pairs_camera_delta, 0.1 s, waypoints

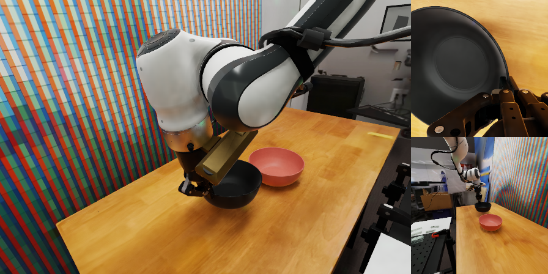R 8 130 512, 21 78 59, -58 59 -56, 5. Camera 454, -8 -89 -44

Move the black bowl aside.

position x=-29 y=+12 z=+49 rotation rx=+0.7 ry=-2.5 rz=-2.0 grip=-5
